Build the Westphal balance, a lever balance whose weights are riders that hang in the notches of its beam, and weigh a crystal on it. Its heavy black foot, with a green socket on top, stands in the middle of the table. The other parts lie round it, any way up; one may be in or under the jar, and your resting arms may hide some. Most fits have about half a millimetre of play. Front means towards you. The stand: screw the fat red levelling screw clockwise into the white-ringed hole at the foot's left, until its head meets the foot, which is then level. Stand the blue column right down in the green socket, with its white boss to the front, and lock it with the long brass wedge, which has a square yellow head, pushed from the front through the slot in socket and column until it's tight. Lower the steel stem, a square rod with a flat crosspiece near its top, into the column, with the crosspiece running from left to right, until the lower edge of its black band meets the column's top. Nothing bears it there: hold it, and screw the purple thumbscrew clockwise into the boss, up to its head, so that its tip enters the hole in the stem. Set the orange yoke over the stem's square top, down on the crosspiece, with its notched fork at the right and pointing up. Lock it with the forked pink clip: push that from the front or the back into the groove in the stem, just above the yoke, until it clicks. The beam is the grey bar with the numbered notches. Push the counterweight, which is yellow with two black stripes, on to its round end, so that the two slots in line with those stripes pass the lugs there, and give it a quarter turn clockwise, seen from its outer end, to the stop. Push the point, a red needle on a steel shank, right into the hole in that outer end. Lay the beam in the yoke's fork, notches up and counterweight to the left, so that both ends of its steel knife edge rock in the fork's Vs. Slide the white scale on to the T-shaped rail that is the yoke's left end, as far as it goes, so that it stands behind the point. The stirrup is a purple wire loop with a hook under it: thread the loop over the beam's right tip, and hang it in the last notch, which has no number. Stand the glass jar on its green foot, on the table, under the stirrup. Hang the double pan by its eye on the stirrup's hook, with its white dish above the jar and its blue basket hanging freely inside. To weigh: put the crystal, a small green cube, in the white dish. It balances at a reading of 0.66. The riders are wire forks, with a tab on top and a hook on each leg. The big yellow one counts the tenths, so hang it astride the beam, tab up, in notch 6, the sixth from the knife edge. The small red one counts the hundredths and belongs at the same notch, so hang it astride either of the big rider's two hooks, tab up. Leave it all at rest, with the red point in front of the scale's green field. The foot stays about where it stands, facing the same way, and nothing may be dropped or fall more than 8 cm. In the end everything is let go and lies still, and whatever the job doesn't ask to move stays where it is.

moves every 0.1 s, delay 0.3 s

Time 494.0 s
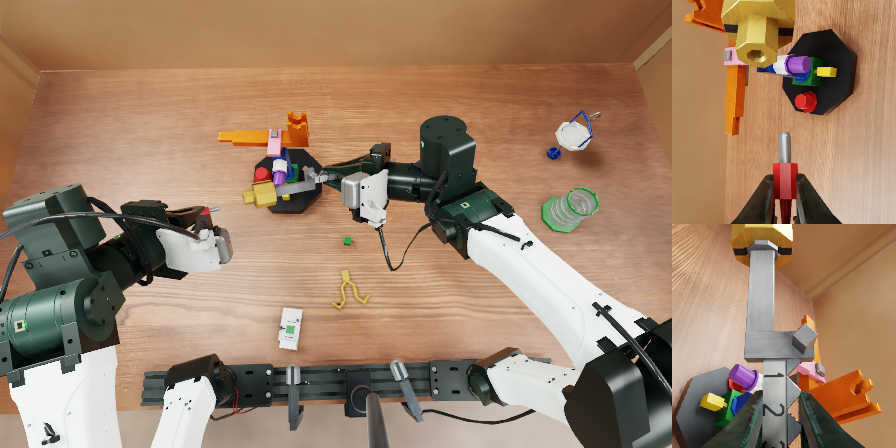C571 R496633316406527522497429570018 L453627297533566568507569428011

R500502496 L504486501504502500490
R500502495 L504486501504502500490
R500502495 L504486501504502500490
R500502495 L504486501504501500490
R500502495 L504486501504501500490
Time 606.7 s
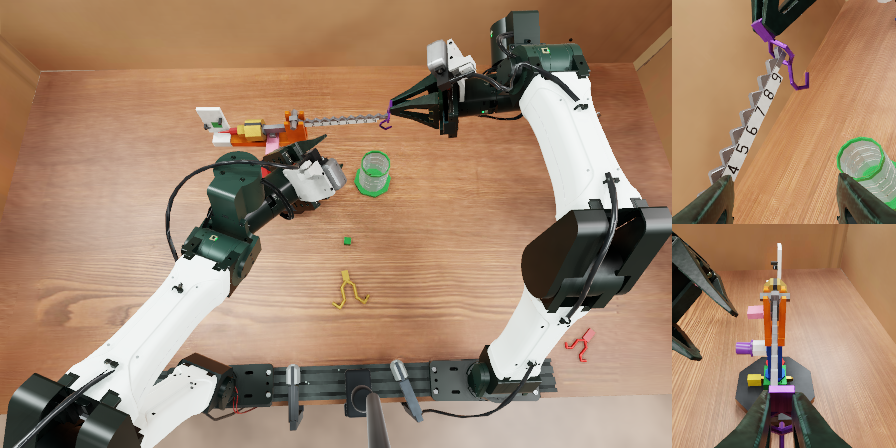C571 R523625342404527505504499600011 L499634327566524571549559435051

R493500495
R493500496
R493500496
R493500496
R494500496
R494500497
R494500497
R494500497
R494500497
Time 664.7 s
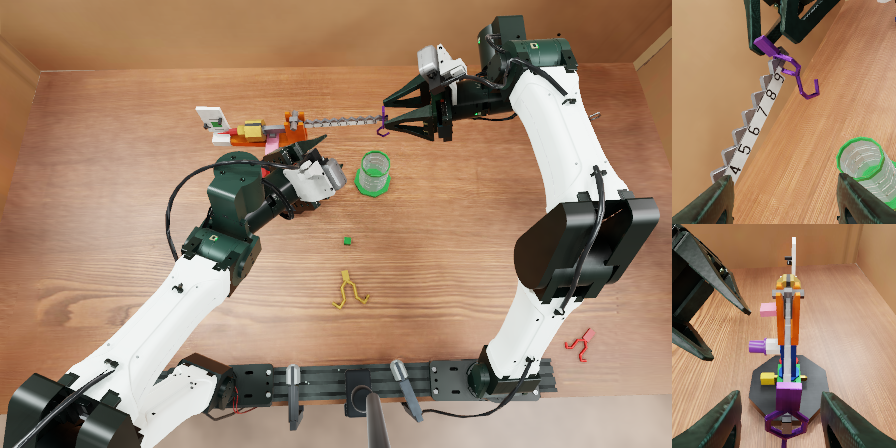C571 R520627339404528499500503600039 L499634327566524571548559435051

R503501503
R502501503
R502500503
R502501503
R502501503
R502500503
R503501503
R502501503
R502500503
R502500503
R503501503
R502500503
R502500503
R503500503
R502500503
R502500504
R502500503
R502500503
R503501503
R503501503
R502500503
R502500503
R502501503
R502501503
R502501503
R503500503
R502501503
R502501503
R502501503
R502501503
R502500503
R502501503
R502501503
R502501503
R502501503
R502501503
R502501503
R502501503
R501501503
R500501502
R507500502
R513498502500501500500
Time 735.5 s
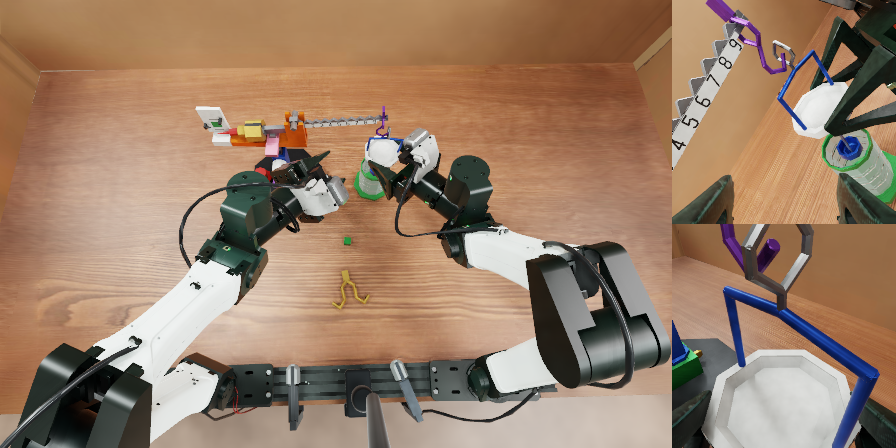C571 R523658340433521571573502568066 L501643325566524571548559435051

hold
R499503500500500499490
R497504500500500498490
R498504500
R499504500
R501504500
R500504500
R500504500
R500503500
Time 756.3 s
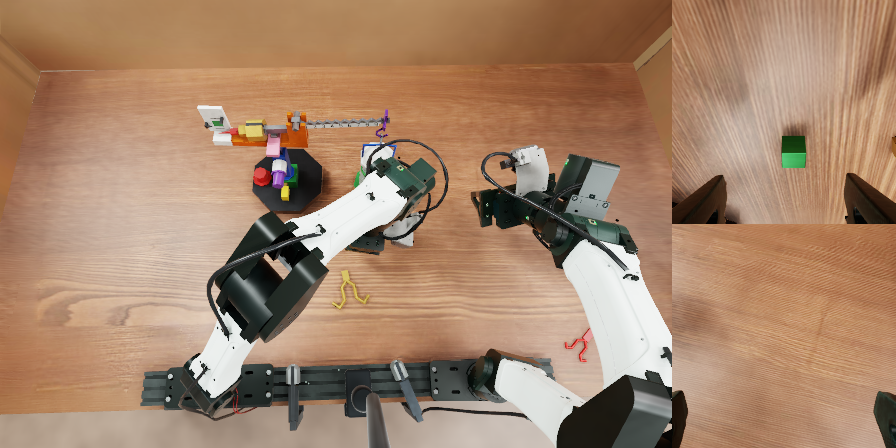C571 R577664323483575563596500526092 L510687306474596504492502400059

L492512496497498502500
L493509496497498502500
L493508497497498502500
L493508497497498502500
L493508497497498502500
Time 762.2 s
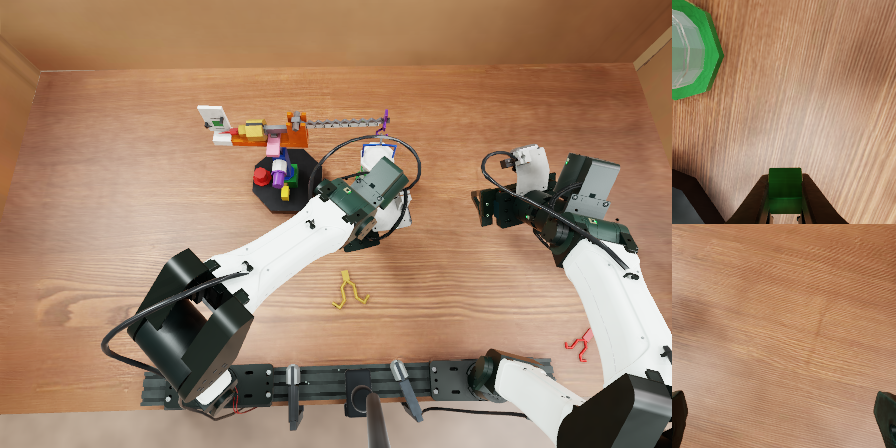C571 R578663323483575563597500526092 L512676310512595530529526408014

L507459503517466462490
L505460504517465462490
L502460506518464462490
L497472517513469470490
L492485528508475479490
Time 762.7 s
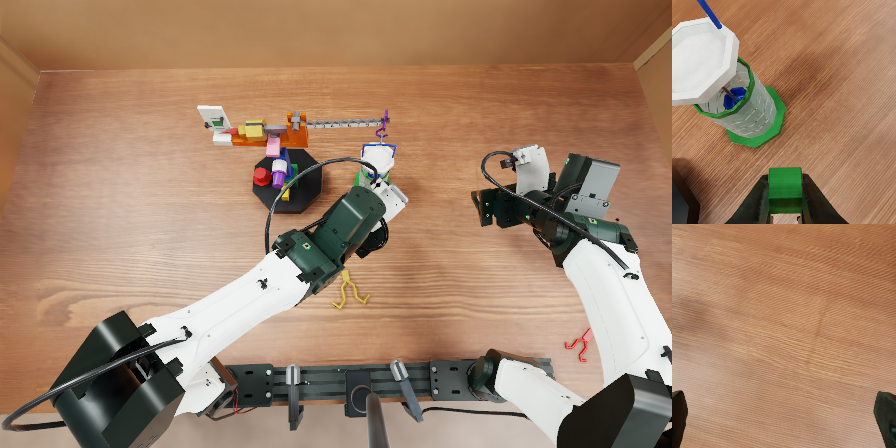C571 R578663323483575563597500526092 L519661313540565565573520435014

L490495524503483489490
L492503513500490496490
L494495507501493497490
L496492506501495497490
L496493505501495497490
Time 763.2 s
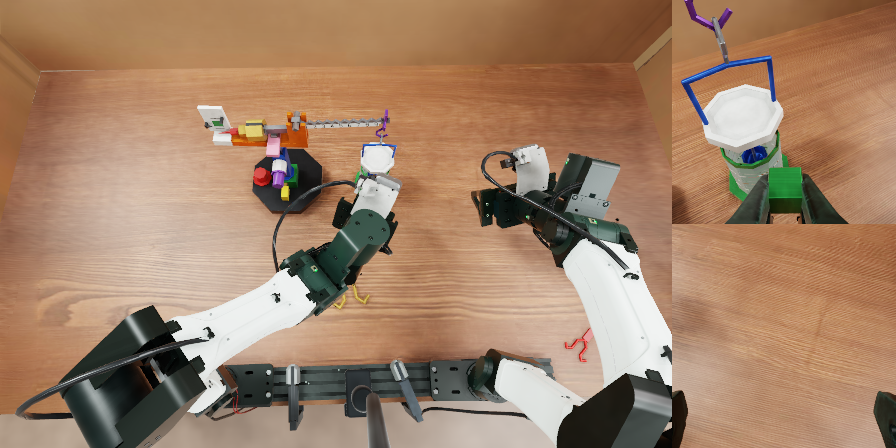C571 R578663323483575563597500526092 L521655319537542583591503459014

L497493505501496497490
L497493505501496498490
L497493505501496498490
L497493505501496498490
L497493505501496498490
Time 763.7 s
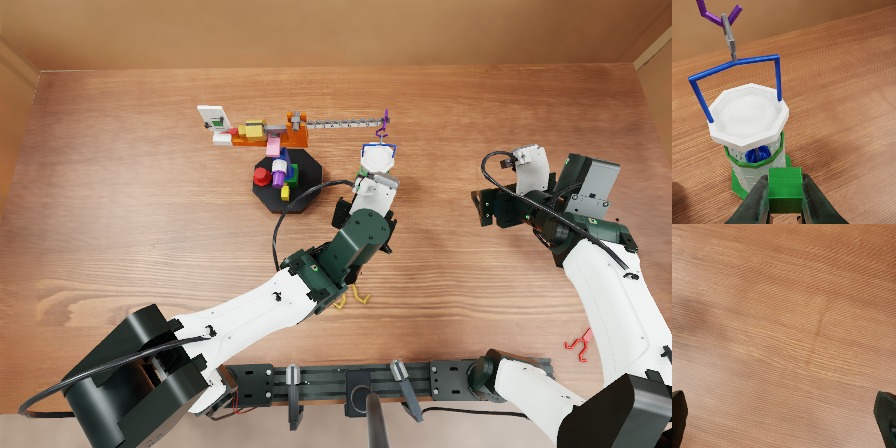C571 R578663323483575563597500526092 L521655319536541584592502460015

L497493505501496498490
L497493505501496498490
L498493504501497498490
L499494503501498498490
L500494503
L501494502
L501494502
L501494502
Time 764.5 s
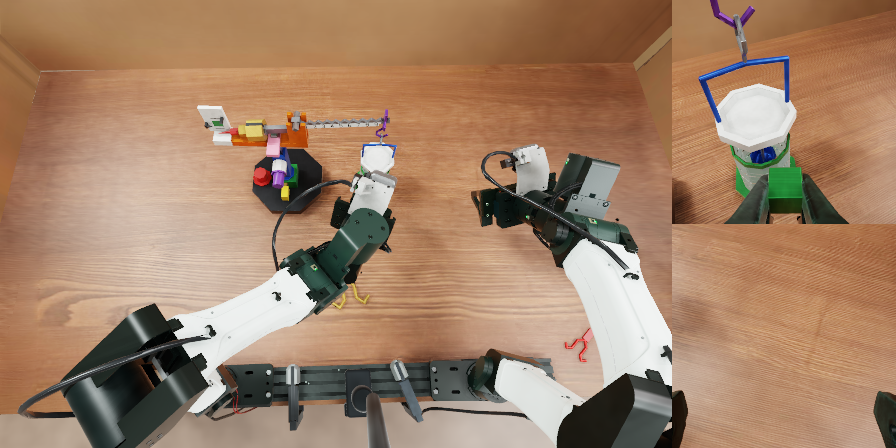C571 R578663323483575563597500526092 L520655320534541585593501463015

L501494502
L502494502
L502494501
L502494501
L502494501
L502494501
L502494501
L502494501
L502494501
L502495501
L501496501
L501497500
L501497500
L502499504
L503501508500499500490
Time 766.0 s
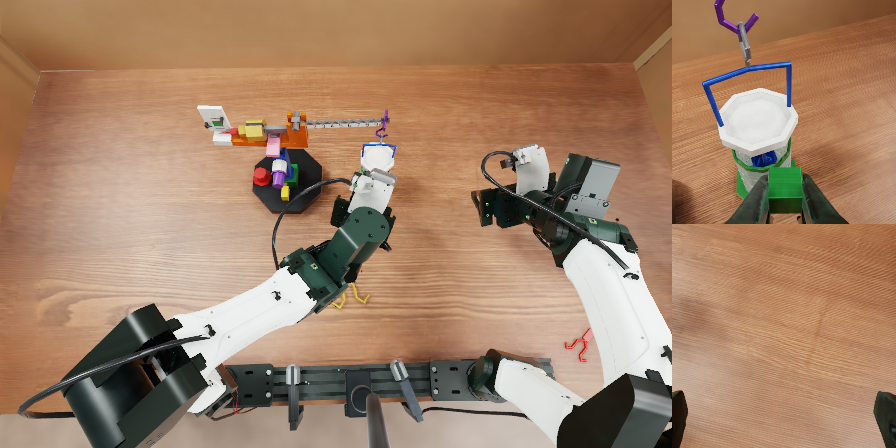C571 R578663323483575563597500526092 L520654321533540585593501463015

L504504511
L503507512
L501508512
L501506511
L503504510
L504505509
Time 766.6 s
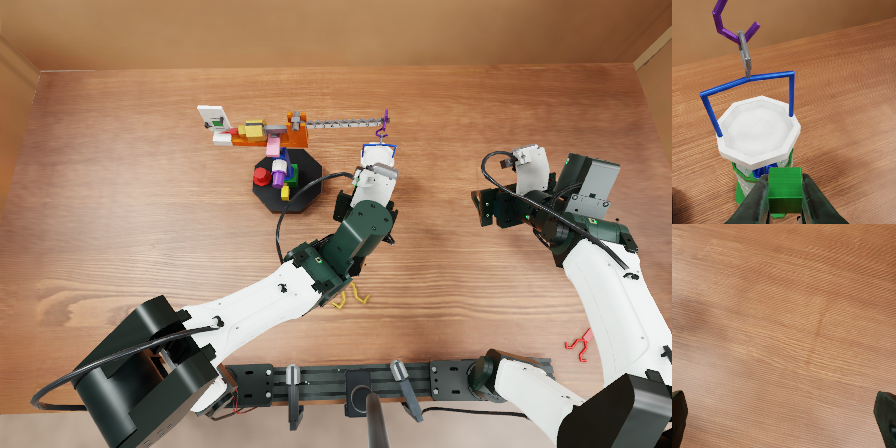C571 R578663323483575563597500526092 L520654324532540586594500465015

L504504507
L504505506
L504505507
L504505506
L504505504
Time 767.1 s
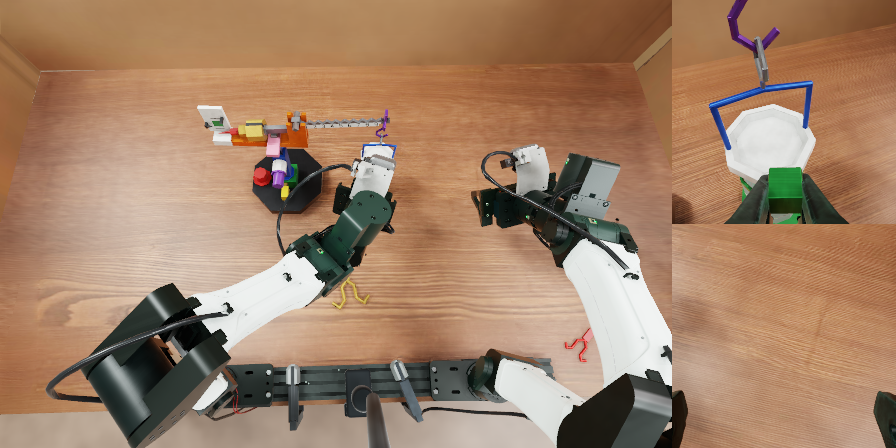C571 R578663323483575563597500526092 L520655328530540587594500467015

L504504502
L504503501
L503503501
L503503500
L502503500
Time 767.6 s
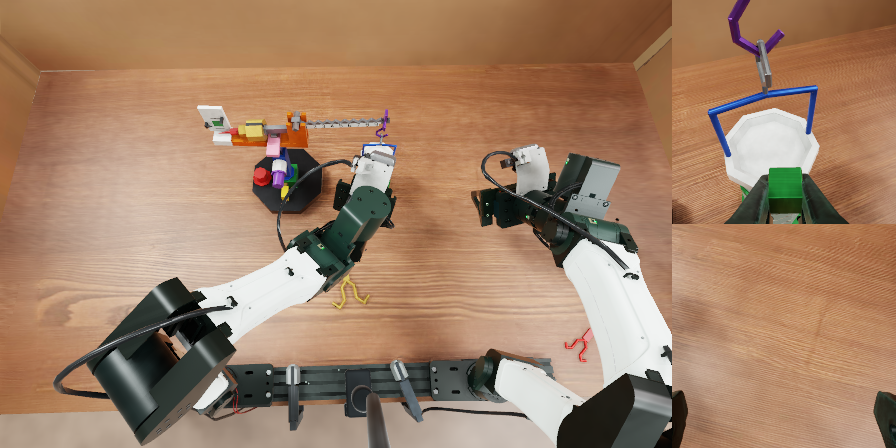C571 R578663323483575563597500526092 L520655329531540586594499467015

L502503500
L502503500
L502503500
L502503500
L502503500
L501502500
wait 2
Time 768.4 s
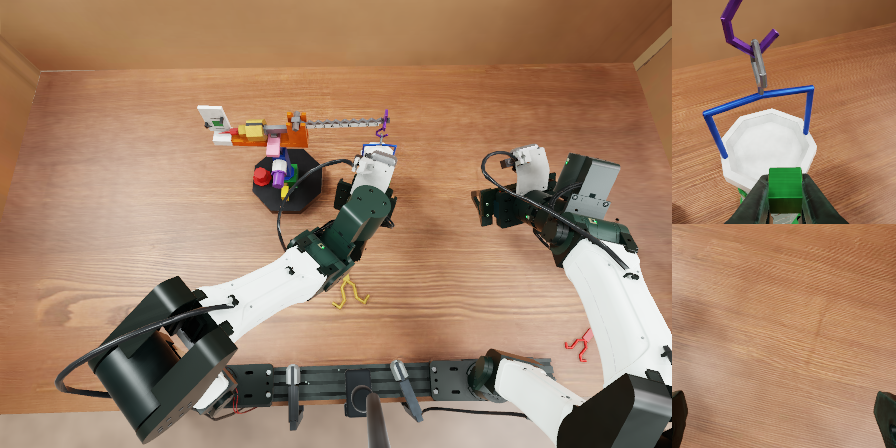C571 R578663323483575563597500526092 L520656330531540586594500466015

hold
hold
hold
hold
hold
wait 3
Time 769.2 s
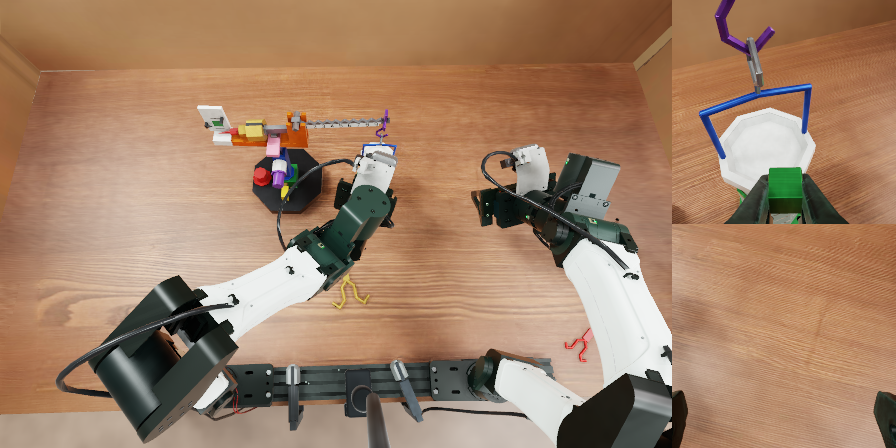C571 R578663323483575563597500526092 L521656330532540586594500465015

L500501504
L500502508
L501503511
L502502511
L502501511
L502501511
L502501510
L502501509
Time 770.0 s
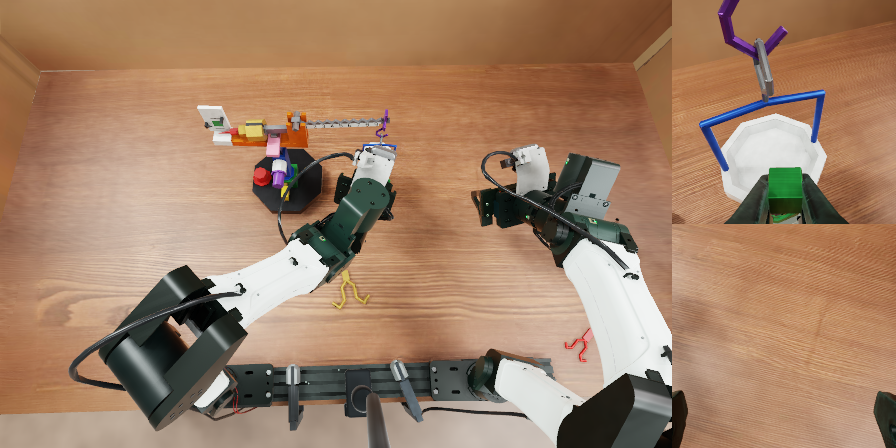C571 R578663323483575563597500526092 L521657333532541586594501465015

L502501507
L502501507
L502501507
L502501507
L502500504
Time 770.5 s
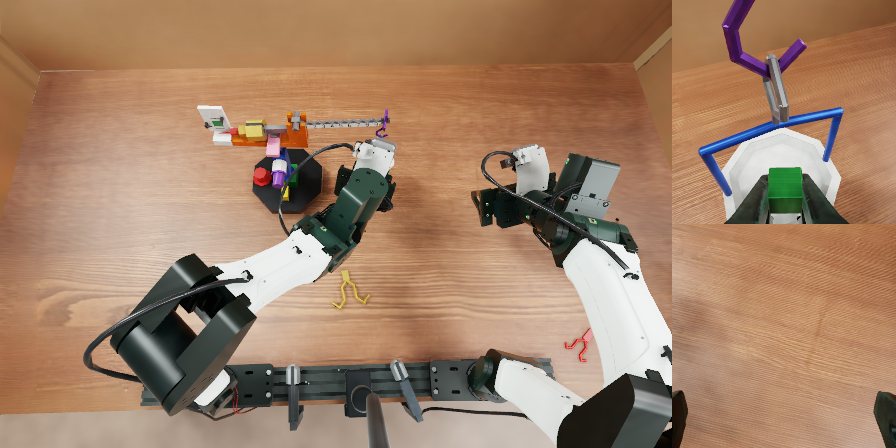C571 R578663323483575563597500526092 L521658337532541586594501465015

L501499502
hold
hold
L501502502
L501504503
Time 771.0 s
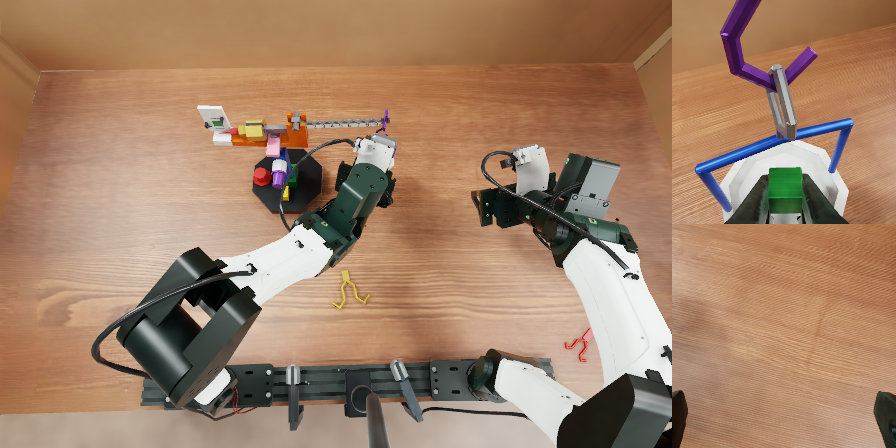C571 R578663323483575563597500526092 L521659339532541586594501465015

L501506503
L500505501
L501502501
L500500500
hold
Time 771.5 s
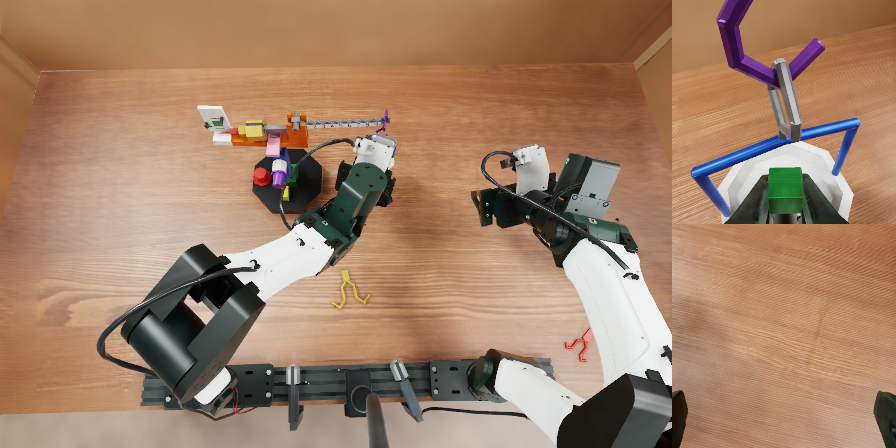C571 R578663323483575563597500526092 L521660340532541586594500465015

L500500500500500500514
L500500500500500500513
L500500500500500500510
hold
hold
hold
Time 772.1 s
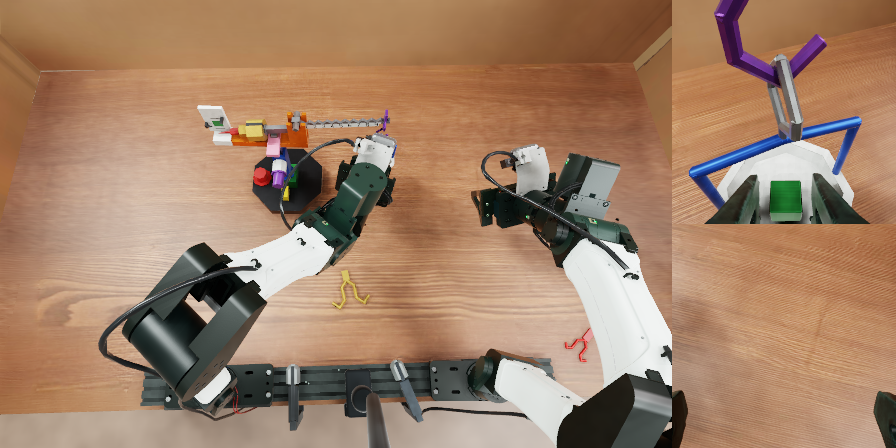C571 R578663323483575563597500526092 L521660340532540586594500465026

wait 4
L499499498
L499498496
L499499496
L499499496
L499499496
L499499496
L499499496
L499499496
L498499497
L498499497
L498499497
L498499497
L498499497
L498499497
L499499498
hold
hold
L497498493
L495496488
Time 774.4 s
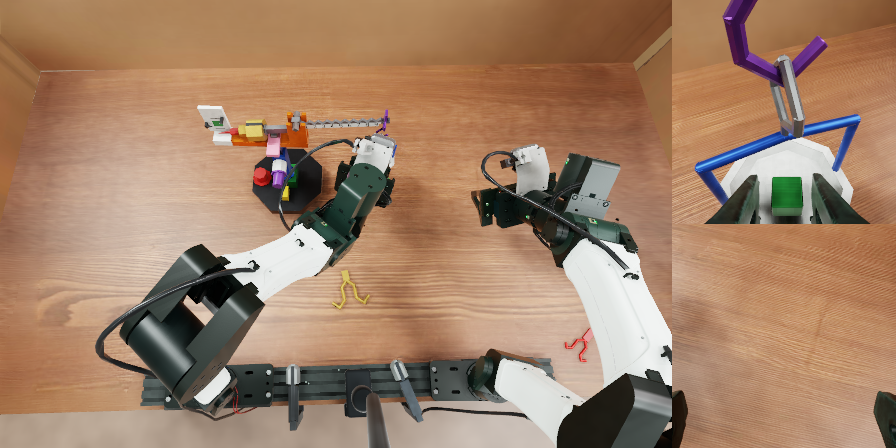C571 R578663323483575563597500526092 L521660340532540586594500465026

L494494487
L497496490
L498499491
L498501491
L497501490
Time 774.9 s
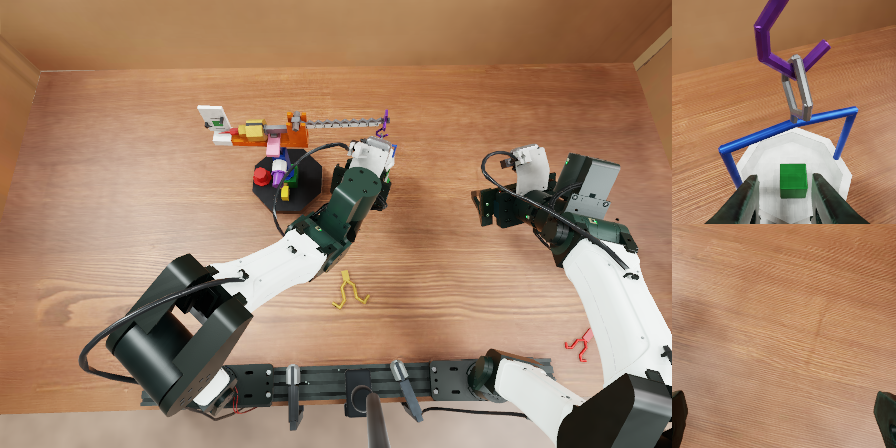C571 R578663323483575563597500526092 L519658337533540586593500464026

L498498490
L497498491
L497499492
L498501494
L499503496
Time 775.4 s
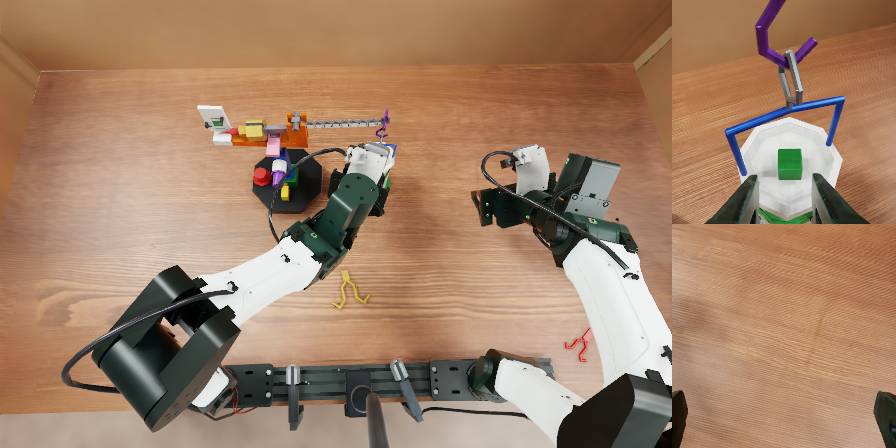C571 R578663323483575563597500526092 L518656334533540585593500464026

L500504497
L500504498
L500504498
L500504498
L500504498
L500504498
L500504498
L499503499
L499503499
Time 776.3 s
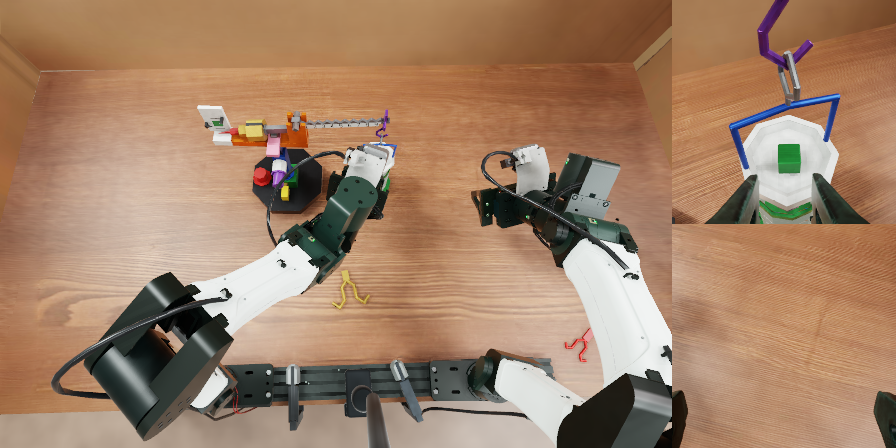C571 R578663323483575563597500526092 L518655333533540586593501464026

L499502500
hold
hold
hold
R487502490498500499462 L485494500498499502500
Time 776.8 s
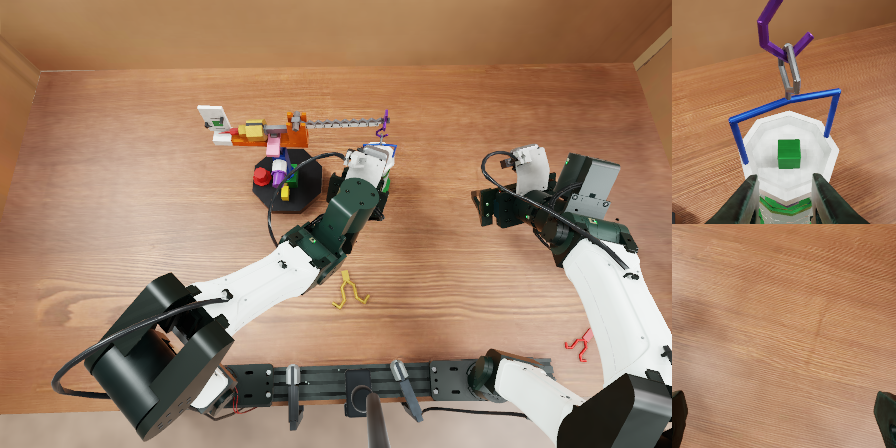C571 R578663323483575563597500526092 L517656332532540586593500465026

R474504481495501499462 L471486500497498505500
R457508466492501498480 L453473496497498506500
R449512456489503498500 L441464495498498507500
R447515452488505497500 L435468489497499508500
R450515453488508497500 L436474486496500508500
R453516453487510496500 L436485486493500509500
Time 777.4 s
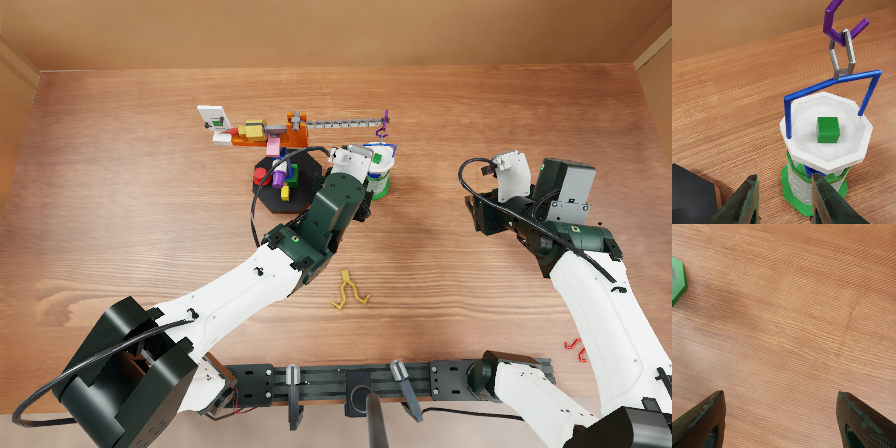C571 R567664317482578559595500530054 L506653330526548584595505468026

R455516454488512496500 L435492487492501509500
R455514456489512496500 L435498491491502508500
R455512459490513496500 L436499495491503507500
R453509462490513496500 L438500493491503505500
R450504465492513497500 L440497492492504503500
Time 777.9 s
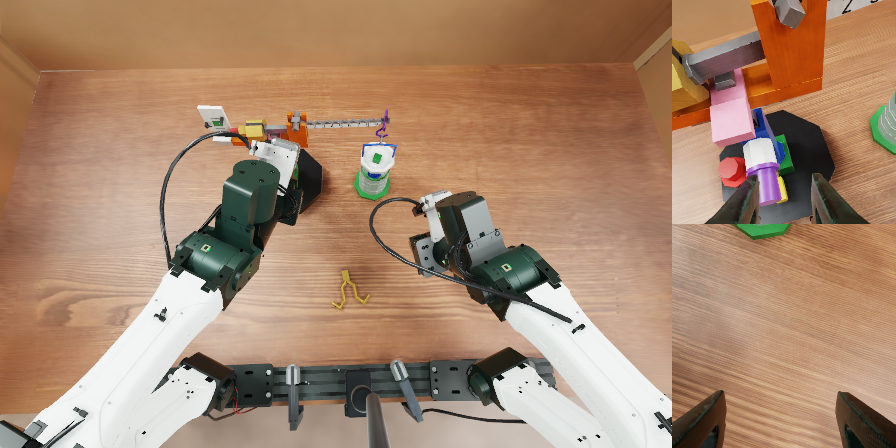C571 R540669296483589543594501535054 L474645323511560579596513476026

R447503465493513498500 L442489490496505499500
R446504464493512498500 L443487488498505497500
R461515478495511499500 L444494493500505495500
R475525492498510500500 L444501501501505494500
R491520500500508500500 L445514510501506493500
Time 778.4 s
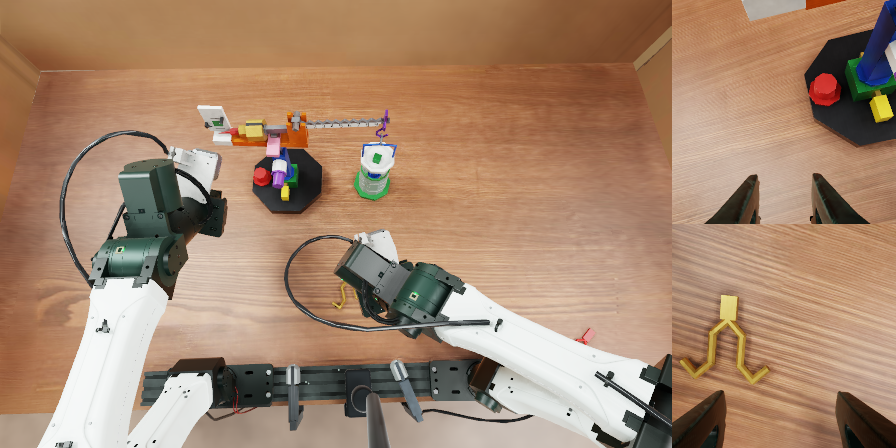C571 R518673277492596527595499531054 L442651315501576565598513483026

R499511499500505499500 L447525514501506493500
R504504498 L455523514504506494500
R503503498 L460517513506505496500
R503503498 L476503512507506498500
R503503498 L488495512507506499500
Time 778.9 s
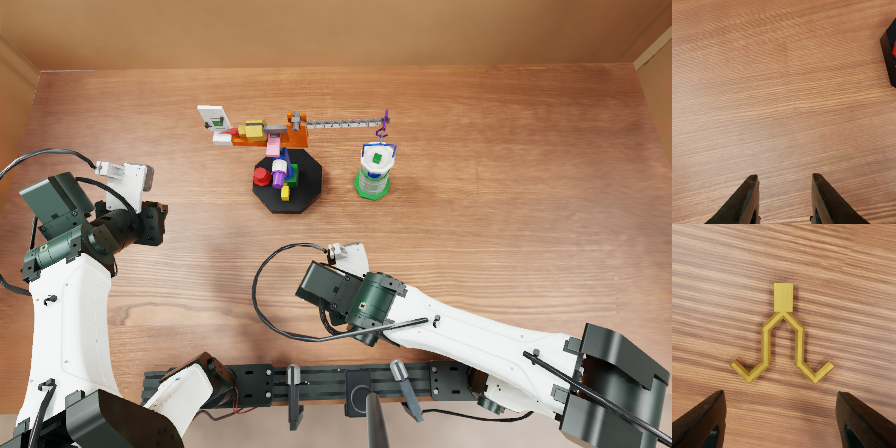C571 R508679274494597524597501523054 L416661312504580560599502489026

R503503498 L495489512507505500500
R503503498 L495489511506504500500
R504503499 L494490510505503500500
R504503500 L494490510505503501500
R504503500 L494491510505503500500
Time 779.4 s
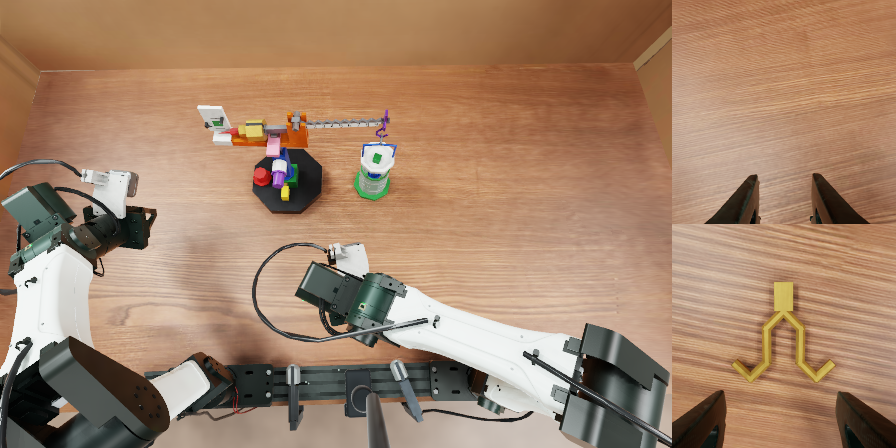C571 R508679274494597524598501522054 L410666313508579561599499487026

R504503500 L494491510505502500500
R504503500 L494491510505502500500
R504503500 L493491509505502500500
R504503499 L494492509504502500500
R503503499 L494492509504502500500
R502502500 L494492509504502500500
L494492509504502500500
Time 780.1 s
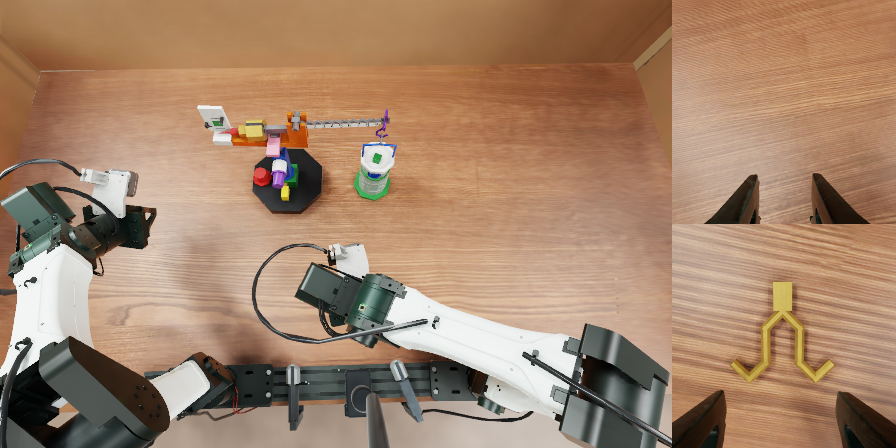C571 R508679274495597524598500522054 L410665313509578562599499487026

L494492509504502500500
L495493507504502500500
L498496505503502500500
L499498503
L499499502
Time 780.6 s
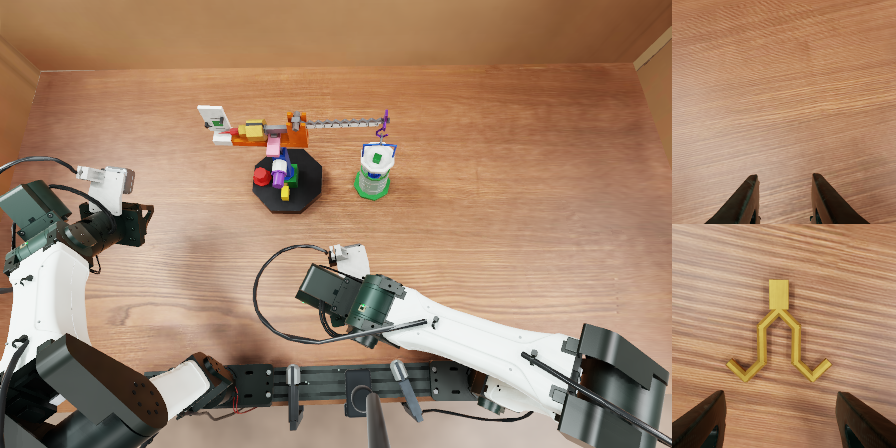C571 R509680274495597524598499522054 L409664314509577563599500486026

L499499502
L499499502
L499499502
L498499502
L499499502
